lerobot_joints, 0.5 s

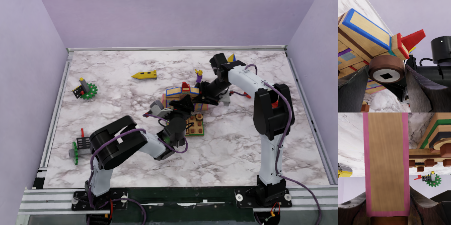R joints 18 123 95 -53 -29 110, 399 -58 75, -1 51 -86, -100 -1 1, 31. L joints -59 112 45 68 -58 -59, 354 -13 135, 100 1 0, 1 -50 87, 51. Camera -166 52 944, 50 -1 -87, -1 -100 0
{"right_j1.pos": 18.0, "right_j2.pos": 122.7, "right_j3.pos": 95.4, "right_j4.pos": -52.8, "right_j5.pos": -29.3, "right_j6.pos": 110.0, "right_grip.pos": 36, "left_j1.pos": -58.7, "left_j2.pos": 111.7, "left_j3.pos": 44.6, "left_j4.pos": 68.0, "left_j5.pos": -58.2, "left_j6.pos": -59.1, "left_grip.pos": 59}

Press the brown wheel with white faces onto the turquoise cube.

{"right_j1.pos": 18.3, "right_j2.pos": 122.7, "right_j3.pos": 95.3, "right_j4.pos": -54.9, "right_j5.pos": -29.9, "right_j6.pos": 109.4, "right_grip.pos": 0, "left_j1.pos": -56.6, "left_j2.pos": 112.8, "left_j3.pos": 45.8, "left_j4.pos": 68.9, "left_j5.pos": -57.1, "left_j6.pos": -59.0, "left_grip.pos": 13}
